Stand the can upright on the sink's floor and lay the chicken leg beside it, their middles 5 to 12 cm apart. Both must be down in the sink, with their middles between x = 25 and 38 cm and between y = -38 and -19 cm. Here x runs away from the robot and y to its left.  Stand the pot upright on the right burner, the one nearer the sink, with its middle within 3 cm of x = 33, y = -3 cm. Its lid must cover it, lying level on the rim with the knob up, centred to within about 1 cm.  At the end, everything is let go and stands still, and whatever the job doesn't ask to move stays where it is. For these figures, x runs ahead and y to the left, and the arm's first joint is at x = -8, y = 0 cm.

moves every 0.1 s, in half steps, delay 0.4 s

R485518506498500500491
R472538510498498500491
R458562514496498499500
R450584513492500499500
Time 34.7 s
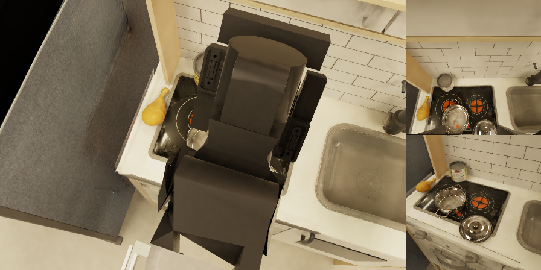C571 R516615297524567570595499469074

R452584511490502499500
R457580516494504499500
R461580521494506497500
R459590520492506497500
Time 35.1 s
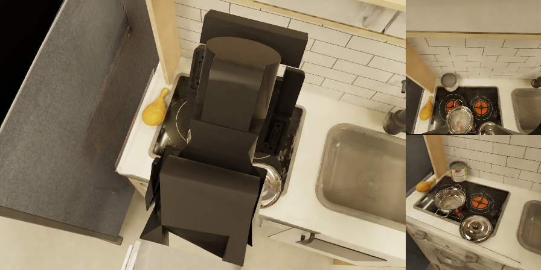C571 R511619299522567571596498472065

R472572514492508499500
R474570512494508499500
R470570514494508497500
R462584515492506497500
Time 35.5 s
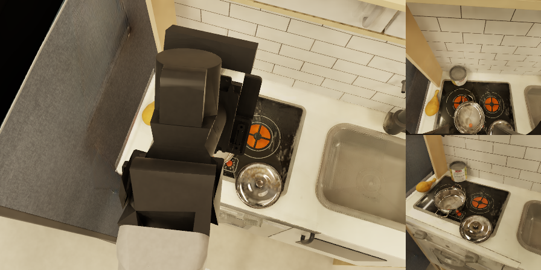C571 R502629301520569570597497475064

R467574507492504499500
R471576506492504499500
R468574510494506497500
R460584514493504495500
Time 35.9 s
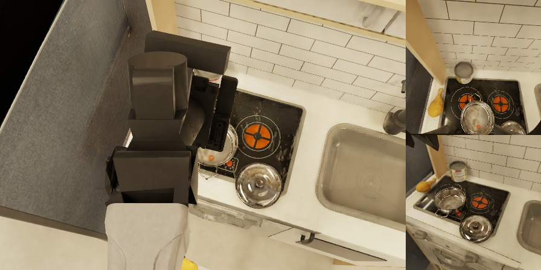C571 R495638304521570568597495475064

R467574505492504497500
R471574504492504497500
R473568506494506497500
R469572508494506497500
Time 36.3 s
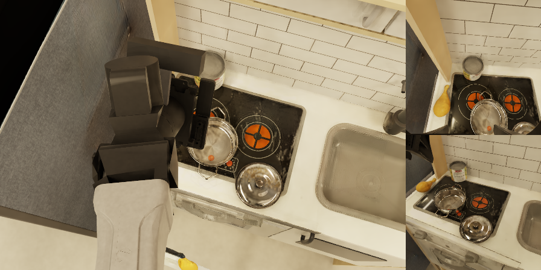C571 R489647307521571567597494476064

R467574501492504497500
R482552497494504497500
R490544497496506497500
R493542495496506497500
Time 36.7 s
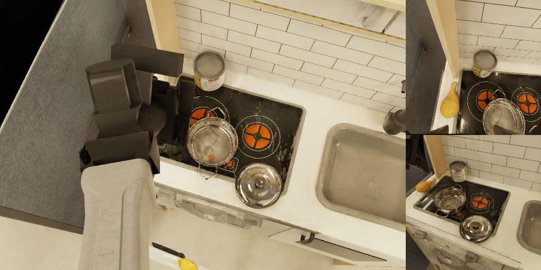C571 R483656310521573565597493477064

R491546495494504497500
R491546491492502497500
R493542491493502495500
R493538491493502495500
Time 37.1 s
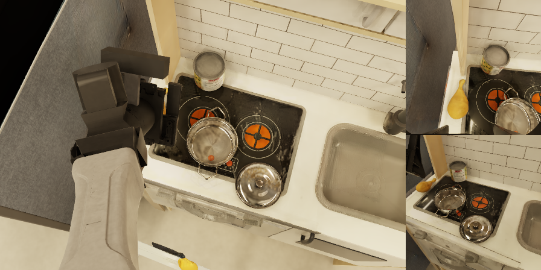C571 R478661311521573565597493477064

R493538491495502495500
R493536493494504497500
R497530493494504497500
R499526492494504497500
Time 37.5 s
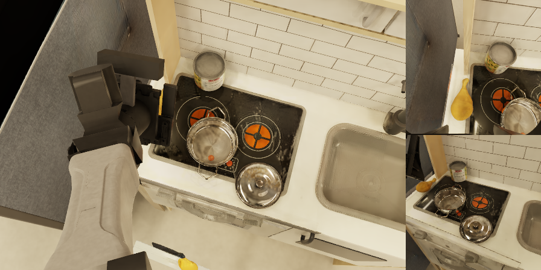C571 R476665312521574564597492478064

R501522492496504497500
R503518494
R503518494
R503518492494502497500
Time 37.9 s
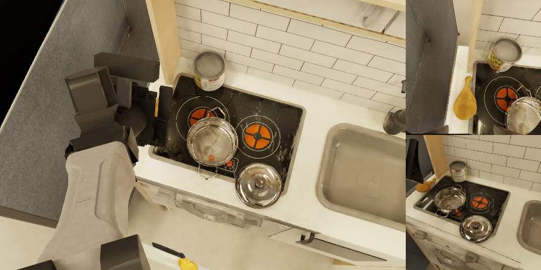C571 R475667312521575563597491478064

R503518490494502497500
R501512492
R501506494
R501504494
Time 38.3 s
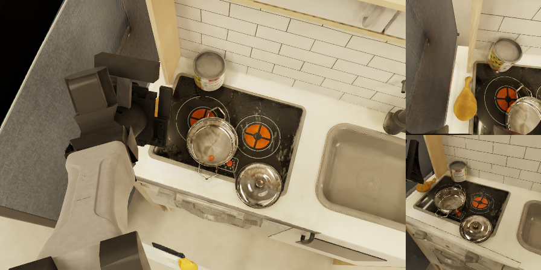C571 R475668312522574563597491477064

R503504494
R503504494
R503504494
R503504496
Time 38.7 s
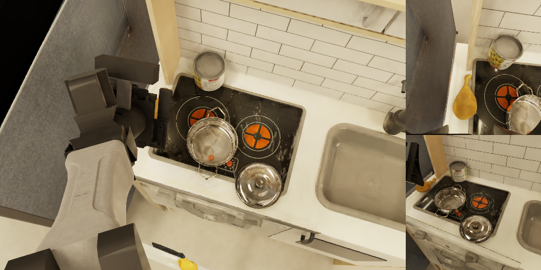C571 R474669312522575562597490477064

R503504494
R503504496
R503502496
R501502496
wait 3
R505502519
R508502540
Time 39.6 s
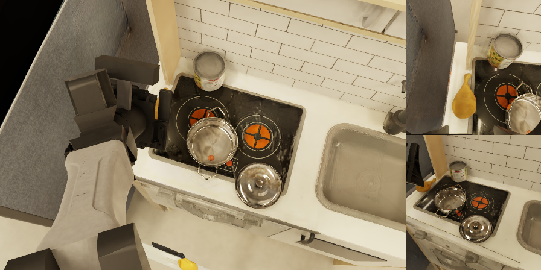C571 R475670311523575562597490477064

R510506558
R510500572
R506510559506496503500
R500524542506494503500
R493536523506492503500
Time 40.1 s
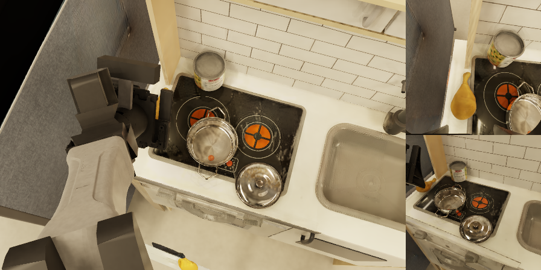C571 R475672312524577560596489476064

R490540515508494503500
R490526513508494503500
R492510513508496503500
R491496519510496503500
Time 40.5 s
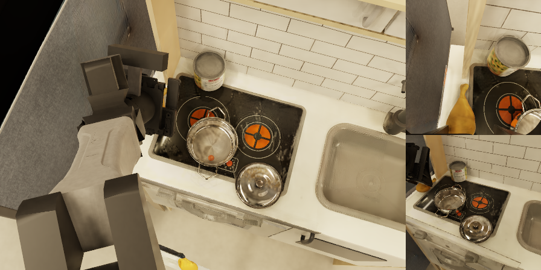C571 R477676318525577559596488475064

R491490521510496503500
R492492515508496503500
R494494513506496503500
R495494509506496503460
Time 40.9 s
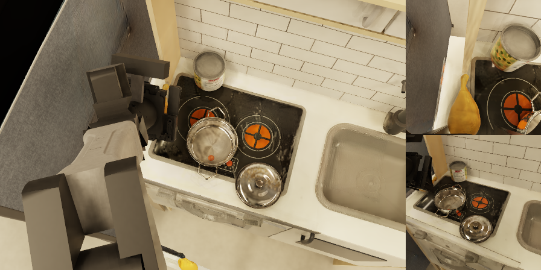C571 R477682318525577558596487476064

R495496505504496503460
R496498501502498500470
R498498500500498500484
R500496500500500500485
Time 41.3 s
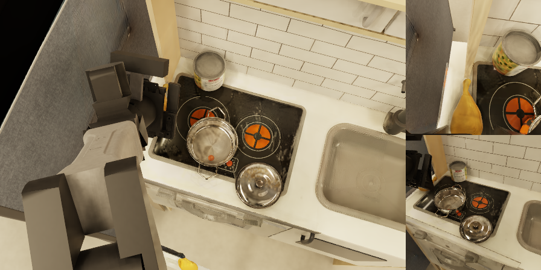C571 R477681319524576561596489476057

R502498500500500500485
hold
R502476498
R505454495
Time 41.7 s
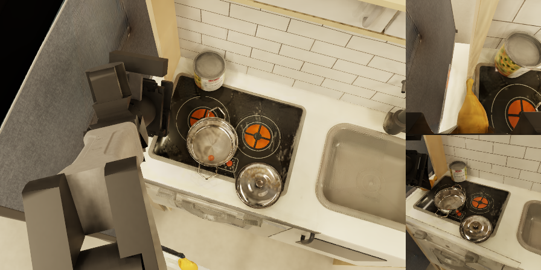C571 R476681320522575562597490477036

R520426485
R535402479
R567396469504498499490
R593406455502496498490
R600442448499494496490
R594468453497492495490
R580484461494488497490
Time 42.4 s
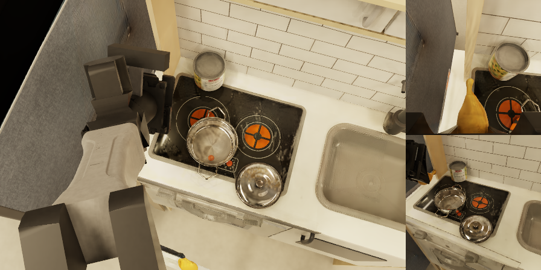C571 R479671319521574564597491478036

R546492472494488499490
R548490478498488500490
R556488478502488498490
R570490474504488499490
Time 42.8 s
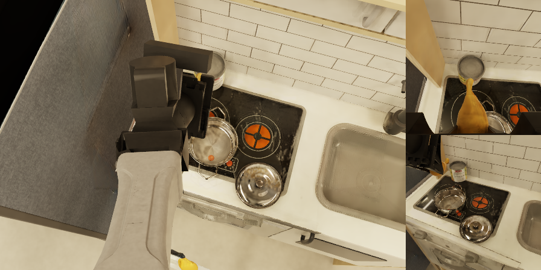C571 R496660313523571566597491476036

R559486484504492499490
R554484492506490499490
R555484494508488499490
R568488488508488499490
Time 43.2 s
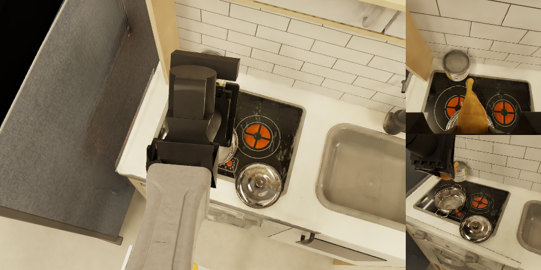C571 R505660309520573565598491480036

R558488490507492497490
R554492490507490497490
R554494490506488499490
R567500485504488501490
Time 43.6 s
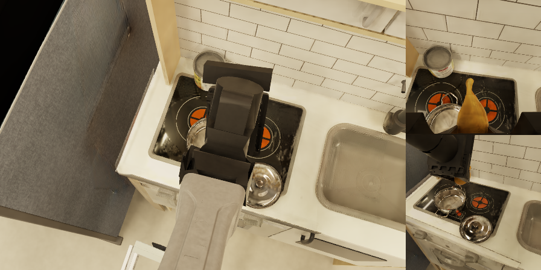C571 R516660306519573566598491482036

R559502486502494498490
R554510490500492500490
R555512494500490500490
R572512492500490500490
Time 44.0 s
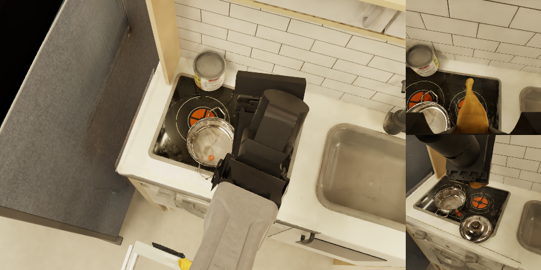C571 R527660302518572568598491483036

R563502495500494498490
R561504497501492496490
R561510497500490498490
R572524490498492502490
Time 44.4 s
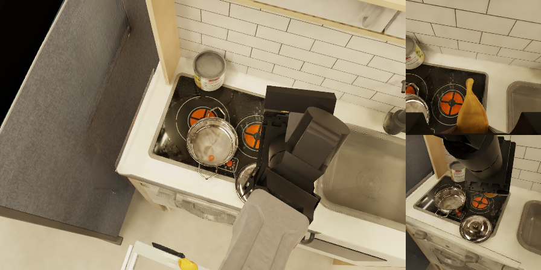C571 R534663299516573567599492485036

R558518488
R554524492
R553530495498492500490
R565542497498492502490
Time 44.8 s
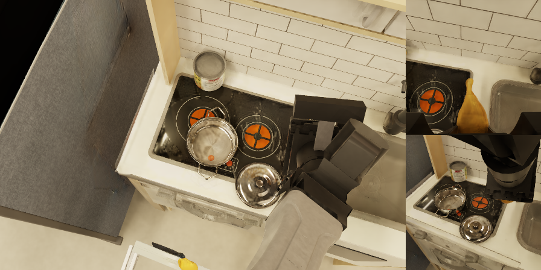C571 R547666296516573567599492486036

R555532496
R553534499
R551538507
R561550513503496496490
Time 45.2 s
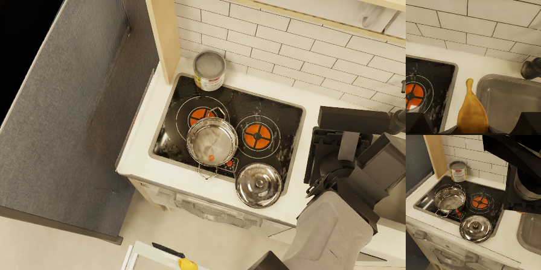C571 R556671293514574566599492487036

R561558511
R557552508
R551540513503498494490
R544530518505496495490
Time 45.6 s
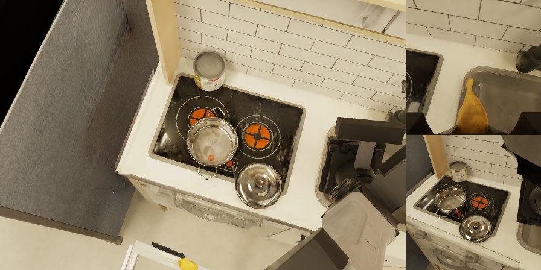C571 R563679292512576564599494488036

R538516520505498493490
R532514515505498495490
R529514512
R527516512
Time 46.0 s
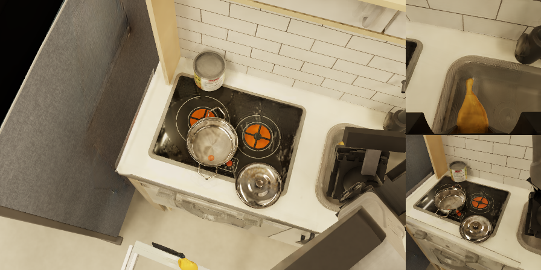C571 R568689291512577563599495488036

R525516510
R523516507
R523514509
R525514510
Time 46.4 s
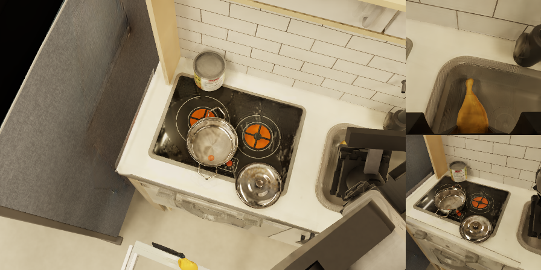C571 R572692293512576564599493490036

R523510509
R519504507
R517500507
R517498507
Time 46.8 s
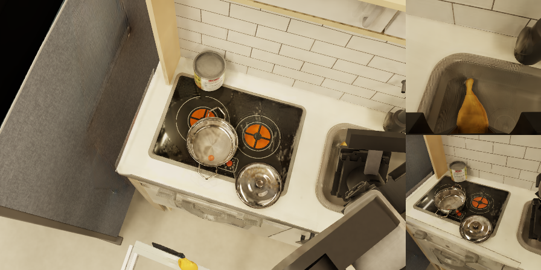C571 R573695293511576564599493490036

R515498506
R515500506
R514500504
R508500503
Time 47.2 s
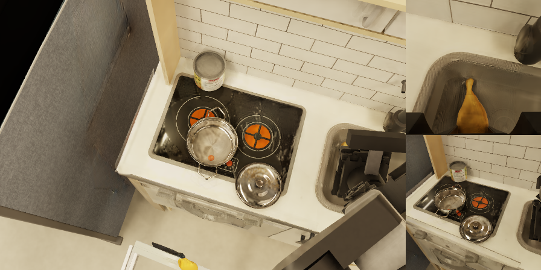C571 R573696293512576564599493490036

R505498505
R503498505
R501498504
R501498504
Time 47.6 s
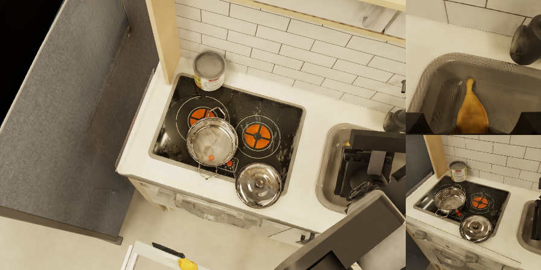C571 R575696293512576564599493490036

R501498504
R502498502
R504498503
R504498503
R504498503
R502498502
R502498502
hold
R504498501
R504498501
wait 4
R502498502500500498519
R502498502500500498519
R502498500500500498517
R493506493
R482514485495502507500
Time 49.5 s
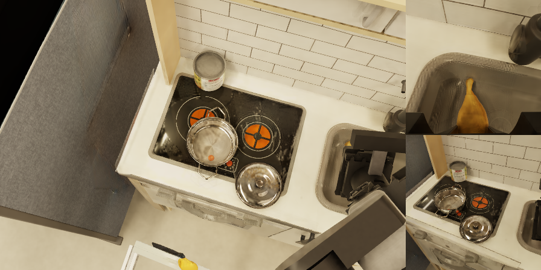C571 R575697293512576564599493489037

R480514485495502507500
R480514485495502507500
R480492485495502507500
R481466489495500505500
